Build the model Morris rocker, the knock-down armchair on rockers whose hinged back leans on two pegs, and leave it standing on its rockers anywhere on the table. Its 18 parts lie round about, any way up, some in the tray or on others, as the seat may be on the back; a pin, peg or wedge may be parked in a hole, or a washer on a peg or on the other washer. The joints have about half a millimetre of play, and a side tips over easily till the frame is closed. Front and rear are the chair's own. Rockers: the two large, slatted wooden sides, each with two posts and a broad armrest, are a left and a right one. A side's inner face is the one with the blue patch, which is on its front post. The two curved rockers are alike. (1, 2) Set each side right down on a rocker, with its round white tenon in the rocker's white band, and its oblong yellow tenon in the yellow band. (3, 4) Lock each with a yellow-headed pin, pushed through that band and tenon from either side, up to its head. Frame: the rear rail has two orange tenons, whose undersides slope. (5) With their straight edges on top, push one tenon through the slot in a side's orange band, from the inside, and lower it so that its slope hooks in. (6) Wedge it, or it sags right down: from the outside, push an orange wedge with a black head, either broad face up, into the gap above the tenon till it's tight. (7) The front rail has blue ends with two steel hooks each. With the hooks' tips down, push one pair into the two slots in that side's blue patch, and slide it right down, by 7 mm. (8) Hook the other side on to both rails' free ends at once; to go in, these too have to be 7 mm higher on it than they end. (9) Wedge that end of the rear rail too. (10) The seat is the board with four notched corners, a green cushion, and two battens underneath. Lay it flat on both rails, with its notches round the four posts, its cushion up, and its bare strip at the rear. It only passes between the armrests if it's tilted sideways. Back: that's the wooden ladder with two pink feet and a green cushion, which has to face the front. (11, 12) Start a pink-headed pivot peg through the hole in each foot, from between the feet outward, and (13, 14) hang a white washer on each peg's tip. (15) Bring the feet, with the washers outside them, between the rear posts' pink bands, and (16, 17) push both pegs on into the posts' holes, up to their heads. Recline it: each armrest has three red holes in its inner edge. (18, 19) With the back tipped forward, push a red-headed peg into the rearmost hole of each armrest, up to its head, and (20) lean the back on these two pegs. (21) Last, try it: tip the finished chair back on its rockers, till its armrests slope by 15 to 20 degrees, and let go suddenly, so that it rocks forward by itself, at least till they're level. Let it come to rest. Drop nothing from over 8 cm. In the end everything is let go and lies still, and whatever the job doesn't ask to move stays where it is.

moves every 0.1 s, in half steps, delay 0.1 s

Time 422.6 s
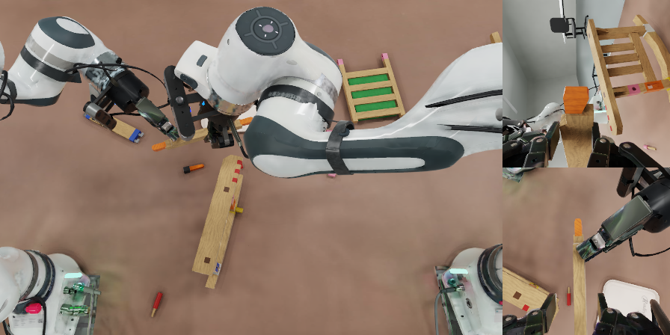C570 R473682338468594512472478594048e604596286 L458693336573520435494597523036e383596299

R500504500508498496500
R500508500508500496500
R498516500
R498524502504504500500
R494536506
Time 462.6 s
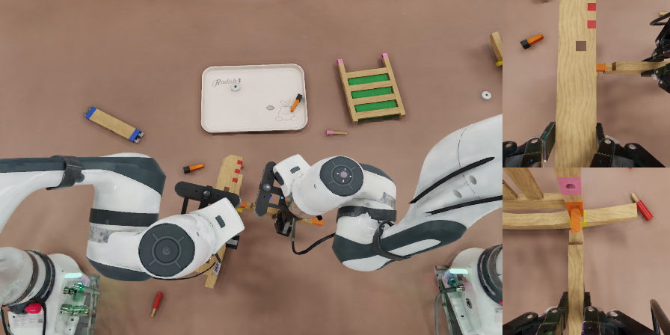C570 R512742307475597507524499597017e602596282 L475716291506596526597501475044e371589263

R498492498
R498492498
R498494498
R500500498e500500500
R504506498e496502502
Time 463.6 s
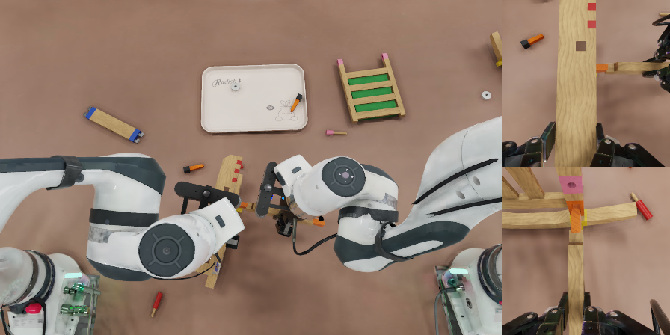C570 R512742307475597507523499597017e602596282 L475716291506596526597500476044e370589263

R498506502
R498506502
R496504504
R496504504
R496504504
R496504504
R496504504
R496504504
R496504504
R496504504
R496504502
R498502500
hold
R498498498
R496498500
R496496500
R494496500
R492498500
R492498500
R490498500
R490498500
R490498498
R490498498
R490498498
R490496498
R492498498
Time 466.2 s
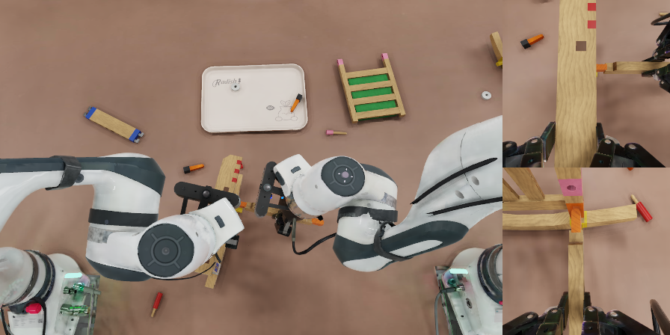C570 R511741307474596507523499597017e602596282 L475716291506596526597500476044e370589263

R496498498
hold
R498500498
R498502500
R496502500
R496504498
R496504498
R494504498
R494502496
R494500496
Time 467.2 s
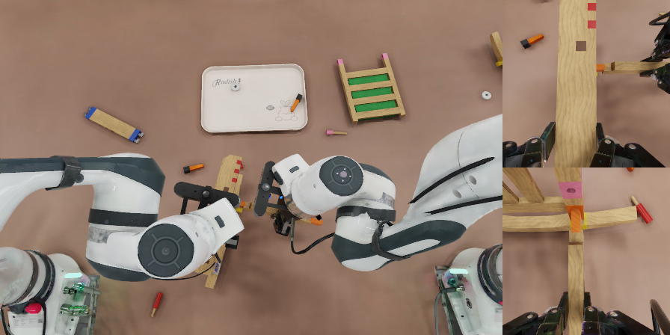C570 R510742307474596507523499597017e601597283 L475716290506596526597500476044e370589262

R494498496
R496496496
R496496498
R494496498
R494496498
R494496500
R494496500
R494496500
R494498500
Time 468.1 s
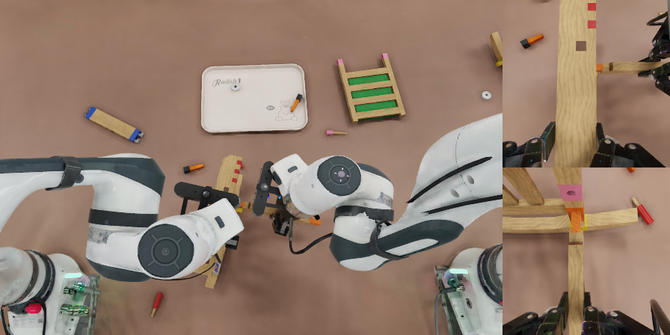C570 R510742307475597507523499597017e601597283 L475716290506596526597500476044e370589262

R496498500
R496498500
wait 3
R496498500
R496498500
R492498500
R490498502
R488498502
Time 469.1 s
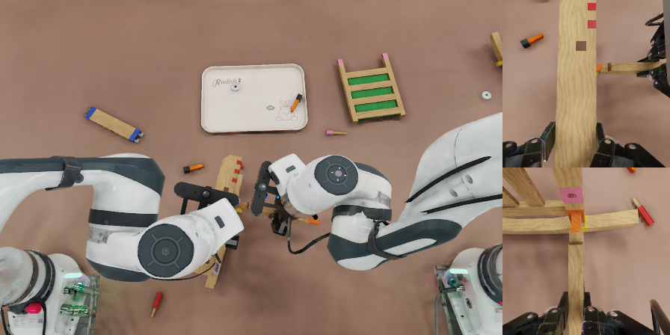C570 R508742308475597507523499597017e600597283 L475716290506596526597500476044e370589262

R490500502
R494502500
R494502500
R496504500498502498490
R496504500
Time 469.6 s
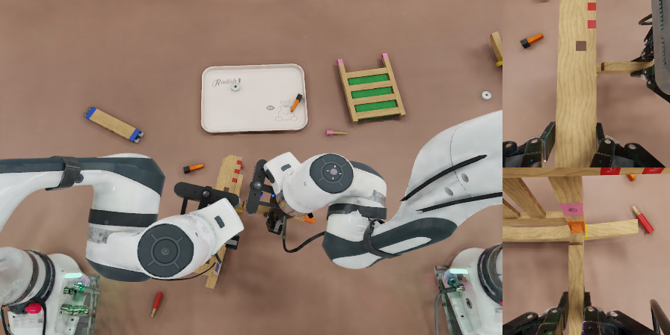C570 R506741308474596507523499597017e599598283 L475716290506596525597500476044e370589262

R496504498
R496504498
R498504498
R498506498
R498506498
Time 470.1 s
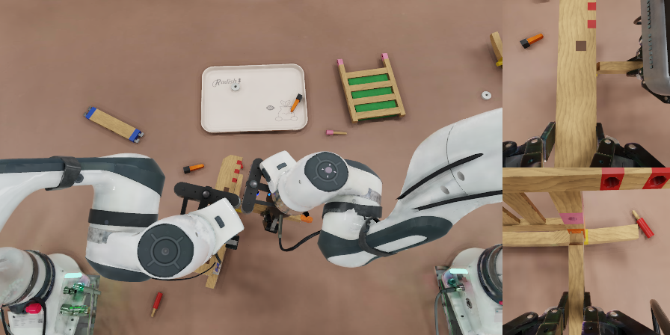C570 R504741309474596507523500597017e599598284 L475716290506596525597500476044e370589262

R498506498
R498506498
R500506498
R500506498
R500506498
R500506498
